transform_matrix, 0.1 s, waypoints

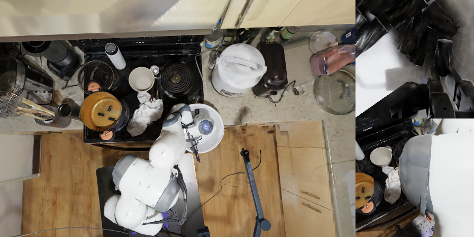R 385 -378 20, 23 0 -97, 97 -5 23, 16. Camera 261 -240 1250, 12 -2 -99, -19 -98 0
matrix: 0.049 0.971 0.235 0.385 0.999 -0.050 -0.003 -0.378 0.008 0.234 -0.972 0.020; gripper: 0.016

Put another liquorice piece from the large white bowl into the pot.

matrix: 0.049 0.972 0.228 0.384 0.999 -0.050 -0.001 -0.382 0.010 0.228 -0.974 0.030
